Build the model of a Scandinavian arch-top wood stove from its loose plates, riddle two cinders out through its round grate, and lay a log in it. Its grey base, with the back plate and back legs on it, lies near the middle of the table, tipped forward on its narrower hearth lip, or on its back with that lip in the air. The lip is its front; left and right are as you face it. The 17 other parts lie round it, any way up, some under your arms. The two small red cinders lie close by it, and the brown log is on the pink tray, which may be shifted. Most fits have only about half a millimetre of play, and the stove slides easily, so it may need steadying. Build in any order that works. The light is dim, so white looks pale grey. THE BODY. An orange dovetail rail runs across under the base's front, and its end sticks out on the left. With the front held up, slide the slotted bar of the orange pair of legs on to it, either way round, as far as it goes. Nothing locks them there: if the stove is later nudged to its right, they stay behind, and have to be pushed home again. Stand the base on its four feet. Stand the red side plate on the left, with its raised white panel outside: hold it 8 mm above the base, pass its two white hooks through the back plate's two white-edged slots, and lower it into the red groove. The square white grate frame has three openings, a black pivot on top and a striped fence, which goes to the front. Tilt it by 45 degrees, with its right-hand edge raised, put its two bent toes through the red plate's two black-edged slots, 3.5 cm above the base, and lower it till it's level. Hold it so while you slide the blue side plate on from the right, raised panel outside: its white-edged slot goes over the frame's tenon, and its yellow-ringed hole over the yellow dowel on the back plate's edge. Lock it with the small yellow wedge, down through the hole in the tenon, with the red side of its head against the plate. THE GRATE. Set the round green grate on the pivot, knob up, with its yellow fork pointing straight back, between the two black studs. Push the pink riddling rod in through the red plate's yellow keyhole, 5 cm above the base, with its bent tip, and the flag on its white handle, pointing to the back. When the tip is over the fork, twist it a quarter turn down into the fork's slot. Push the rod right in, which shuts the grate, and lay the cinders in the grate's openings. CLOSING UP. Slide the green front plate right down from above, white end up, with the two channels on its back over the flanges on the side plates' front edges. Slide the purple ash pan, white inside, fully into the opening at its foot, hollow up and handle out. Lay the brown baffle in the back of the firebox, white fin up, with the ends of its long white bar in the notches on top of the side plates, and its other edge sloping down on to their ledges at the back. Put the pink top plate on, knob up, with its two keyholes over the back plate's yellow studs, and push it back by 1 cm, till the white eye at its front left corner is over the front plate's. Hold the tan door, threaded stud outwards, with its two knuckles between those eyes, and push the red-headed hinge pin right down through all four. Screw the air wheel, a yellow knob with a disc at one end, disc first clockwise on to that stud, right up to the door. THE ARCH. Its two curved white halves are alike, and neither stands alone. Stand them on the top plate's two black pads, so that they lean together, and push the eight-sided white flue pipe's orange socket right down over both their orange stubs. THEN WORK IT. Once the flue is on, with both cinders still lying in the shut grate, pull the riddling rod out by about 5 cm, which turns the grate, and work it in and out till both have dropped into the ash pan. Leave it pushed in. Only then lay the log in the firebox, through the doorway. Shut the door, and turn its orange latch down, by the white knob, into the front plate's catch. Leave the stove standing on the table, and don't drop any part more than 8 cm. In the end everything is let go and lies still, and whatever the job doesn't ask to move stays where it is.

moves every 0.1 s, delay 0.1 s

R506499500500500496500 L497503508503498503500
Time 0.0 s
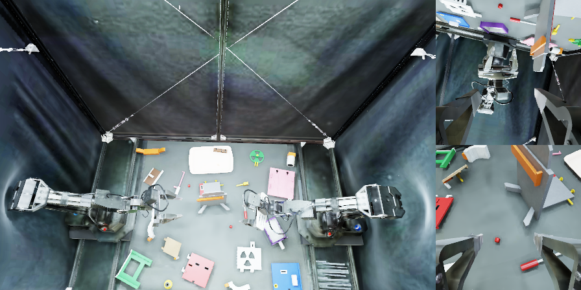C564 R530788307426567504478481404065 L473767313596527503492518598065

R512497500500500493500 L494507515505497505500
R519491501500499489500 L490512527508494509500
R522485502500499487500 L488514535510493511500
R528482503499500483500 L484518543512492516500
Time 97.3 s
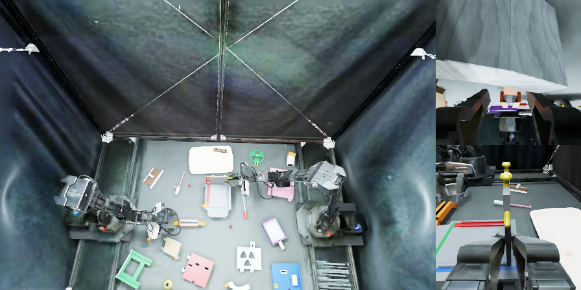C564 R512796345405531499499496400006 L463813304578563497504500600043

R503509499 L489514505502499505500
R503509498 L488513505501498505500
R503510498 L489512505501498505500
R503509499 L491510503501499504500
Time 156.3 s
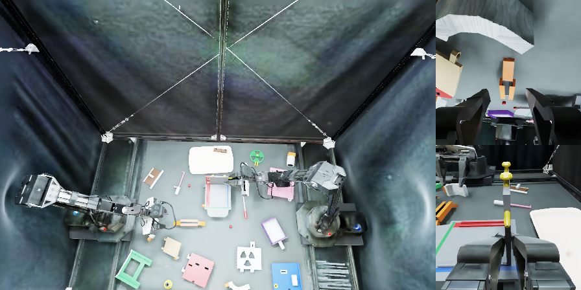C564 R512796345405531499499496400006 L454804306568573494502506600043

R503509498 L501511498505501507500
R504509498 L500508499502500505500
R503509498 L499507499500499504500
R503509498 L498506499500499504500
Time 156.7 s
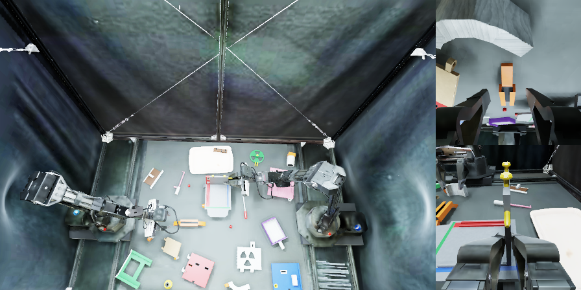C564 R512796345405531499499496400006 L455806306565576498503500600043

R504509498 L498506498500500503500
R503509498 L498506498
R503509498 L498506498
R503509498 L498506498
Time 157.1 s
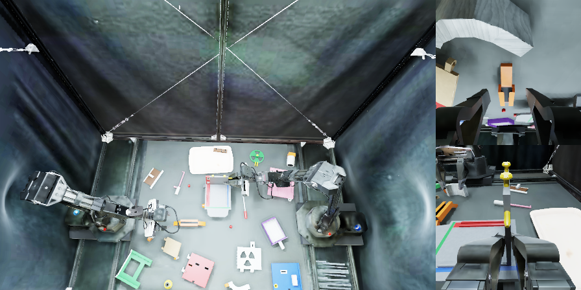C564 R512796345405531499499496400006 L455806306565576498503500600043

R503509498 L498506498
R503509498 L498506498
R503509498 L498506498
R503509498 L498506498
R503509498 L498506498
R503509498 L498506498
R503509498 L499504499
R503509498 L499504499
R503509498 L499504499
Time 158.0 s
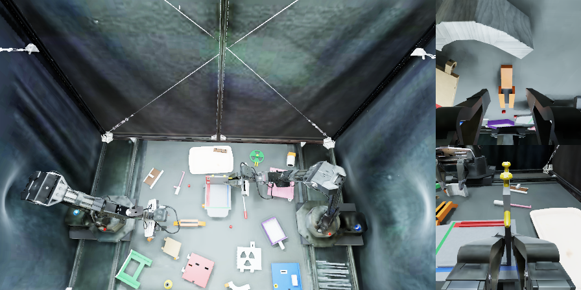C564 R512796345405531499499496400006 L454807306564577498502500600043

R503509498 L499503499
R503509498 L499504499
R504509498 L499503499
R504509498 L499504499
R503509498 L499504499
R503509498 L499504499
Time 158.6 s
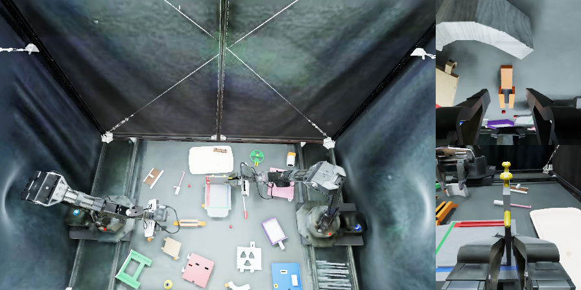C564 R512796345405531499499496400006 L455807306564577499502500600043

R503509498 L499503499
R503509498 L499504499
R504509498 L499503499
R503509498 L499503499
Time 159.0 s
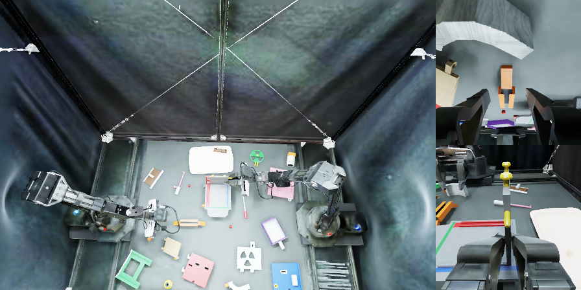C564 R512796345405531499499496400006 L454807306564577499502500600043

R503509498 L499503499
R503509498 L499503499
R503509498 L500503499
R503509498 L499503500
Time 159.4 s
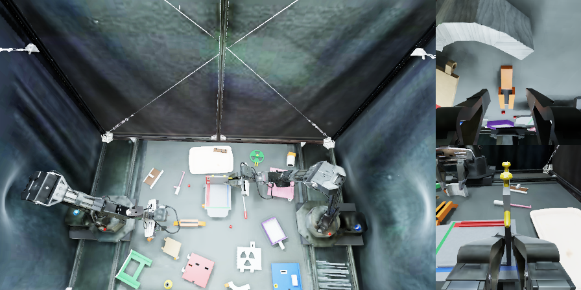C564 R512796345405531499499496400006 L454807306564577498502500600043

R503509498 L500503499
R503509498 L500503499
R503509498 L500503499
R504509498 L499504499
R503509498 L499503499
R503509498 L499503499
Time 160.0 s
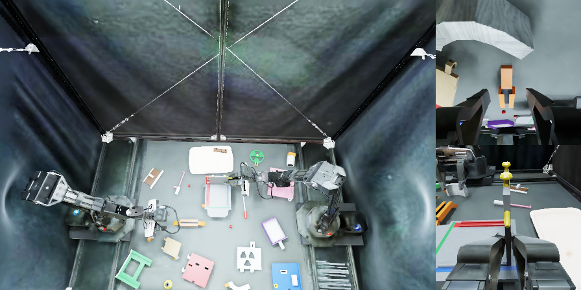C564 R512796345405531499499496400006 L455807306564577499502500600043

R503509498 L499503499
R503509498 L499503499
R503509498 L499503499
R503509498 L499504499
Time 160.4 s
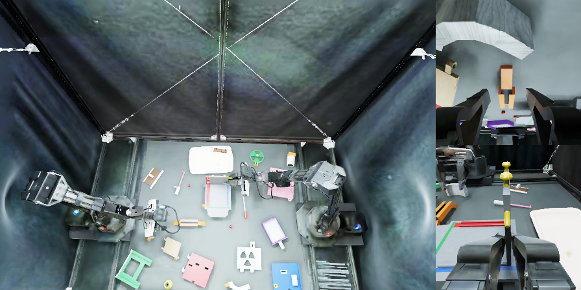C564 R512796345405531499499496400006 L454807306564577498502500600043

R504509498 L499504499
R503509498 L499503499
R503509498 L499503499
R503509498 L499503499
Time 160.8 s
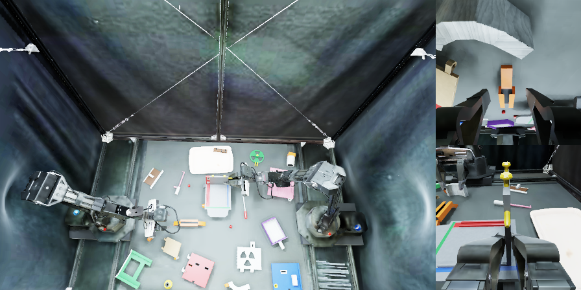C564 R512796345405531499499496400006 L455807306564577499502500600043

R503509498 L499503499
R503509498 L499504499
R503509498 L499503499
R503509498 L499503499
R503509498 L499503499
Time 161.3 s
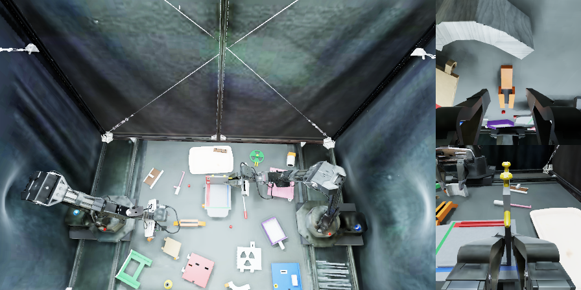C564 R512796345405531499499496400006 L454807306564577498502500600043

R503509498 L499504499
R503509498 L499504499
R503509498 L499503499
R504509498 L499503499
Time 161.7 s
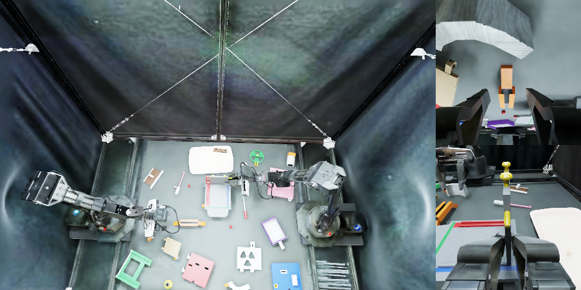C564 R512796345405531499499496400006 L455807306564577499502500600043

R503509498 L499503499
R503509498 L498504499
R503509498 L499503499
R503509498 L499503499
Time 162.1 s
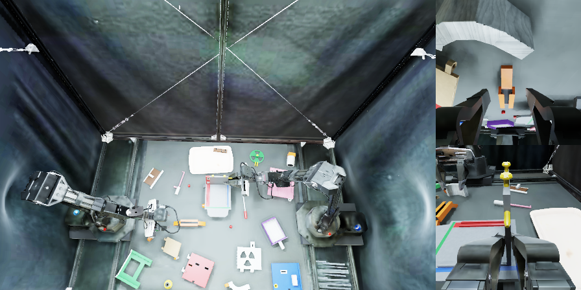C564 R512796345405531499499496400006 L454807306564577498502500600043

R503509498 L499504499
R503509498 L499504499
R503509498 L499503499
R504509498 L499504499
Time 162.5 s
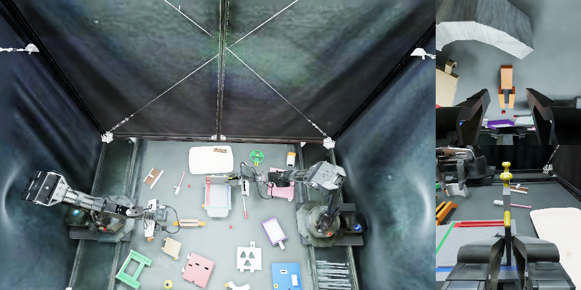C564 R512796345405530499499496400006 L455807306564577499502500600043

R503509498 L499503499
R503509498 L500506499
R503509498 L502508499501501502500
R503509498 L502510500
R503509498 L503510500503502501500
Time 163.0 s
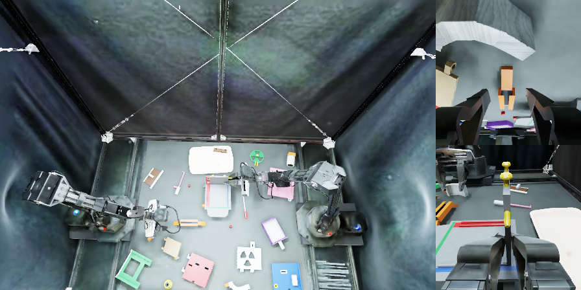C564 R512796345405530499499496400006 L455808306564577499501501600043

R504509498 L503510499502502501500
R503509498 L502510499502503501500
R503509498 L502510500502503501500
R503509498 L503511501501502501500
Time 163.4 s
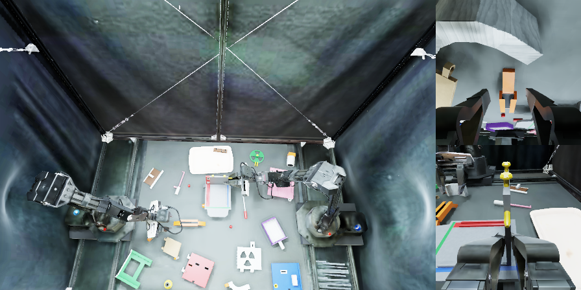C564 R512796345405530499499496400006 L457810305564577498501502600043

R504509498 L503512502
R504509498 L504511503502502501500
R503509498 L504510503503502501500
R503509498 L504509503
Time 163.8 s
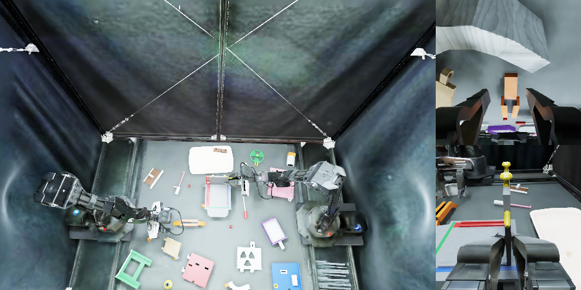C564 R512796345405531499499496400006 L458813304564577497503502600043

R503509498 L505509503
R503509498 L505508503
R503508498 L503506503
R503508498 L501504503
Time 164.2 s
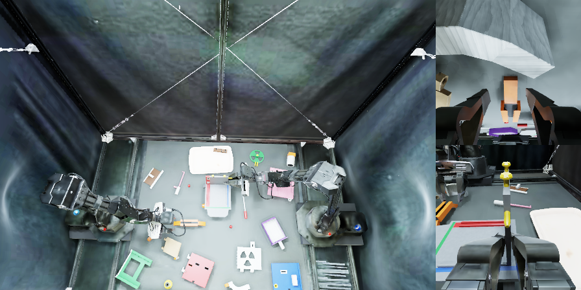C564 R512796345405530499499496400006 L460815304564577497504500600043

R503509498 L500503503
R503509498 L500503503
R504509498 L500503503
R503509497 L499503503
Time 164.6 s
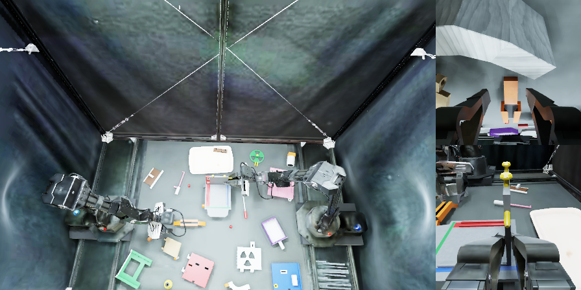C564 R512796345405531499499496400006 L460815304564577497505500600043

R504509498 L499502503
R503509498 L499502503
R503509498 L499502503
R503509498 L499503503
R503509498 L499503503
R503509498 L499502503
R503509499 L499502503
R503509498 L499502503
R504509498 L499502503
R503509498 L499502503
R503509498 L499502503
R504509498 L499503503
R503509498 L499502503
R503509498 L499502502
R504509498 L499502502
R503509498 L499502502
R503509498 L499502502
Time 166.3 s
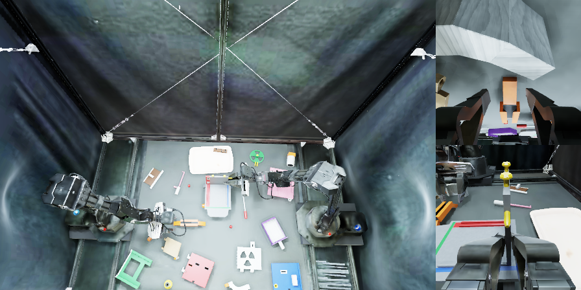C564 R512796345405531499499496400006 L460815305564577498504500600043

R504509498 L499502502
R503509497 L499502502
R504509498 L499502501
R503509498 L499502501
R503509498 L499502502
R503509498 L499502501
R503509498 L500502501
R503509498 L500502501
R503509498 L499502502
R503509498 L499502502
R503509498 L499502502
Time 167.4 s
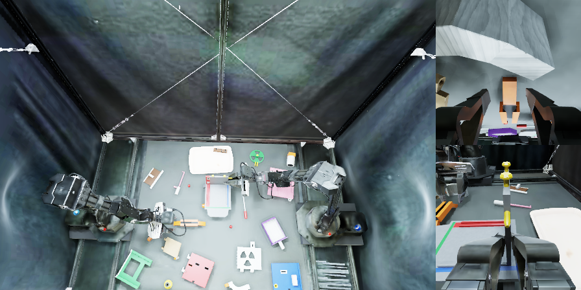C564 R512796345405531499499496400006 L460815305563577497504500600043

R503509498 L500501502
R503509498 L500501501
R504509498 L499502502500499501460
R503509498 L499502502500499501460
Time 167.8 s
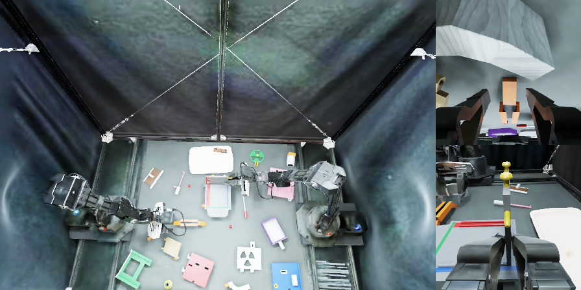C564 R512796345405531499499496400006 L460815305563577498503500600029

R503509498 L500502501500500501471
R503509498 L500502501500500501491
R503509498 L499502502
R504509498 L499502502
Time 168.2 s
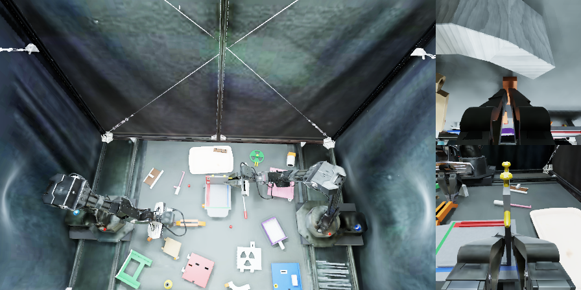C564 R512796345405531499499496400006 L460815305563577497504500600000

R503509498 L498502502
R503509498 L499502502
R504509498 L500501502
R503509498 L500501502
R503509498
R503509498 L499502502
R503509498 L499502502
R503509498 L499502502
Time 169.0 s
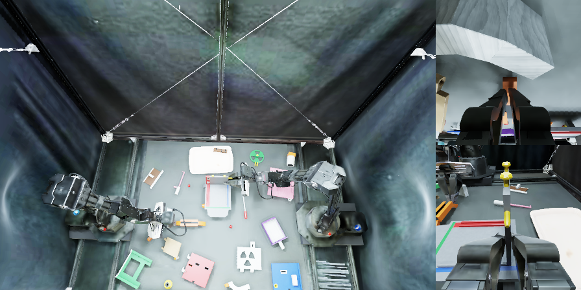C564 R512796345405530499499496400006 L460815305563578497504500600000

R504509498 L499502502
R504509498 L499502502
R503509498 L499502502
R504509498 L499502502
R503509498 L499502502
R503509498 L499502502
R504509498 L499502502500499500540
R504509498 L499502502500499500540
R503509497 L498502502500499501533
